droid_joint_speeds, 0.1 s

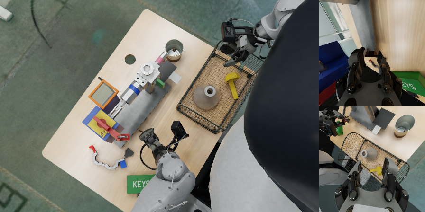R joints -1 18 -43 -116 -22 -22 7, 214 -327 224, 39 56 -73, 50 -80 -34, 61. L joints 36 -64 29 -97 99 16 -58, 301 53 105, 64 -25 -72, -68 24 -69, 33. Camera 220 101 1107, 11 -17 -98, -84 -54 0

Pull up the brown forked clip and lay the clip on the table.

[0.00, 0.13, 0.05, 0.05, 0.27, -0.15, -0.01, 0.49, 0.12, -0.09, 0.00, 0.29, 0.00, 0.11, 0.16, 1.00]
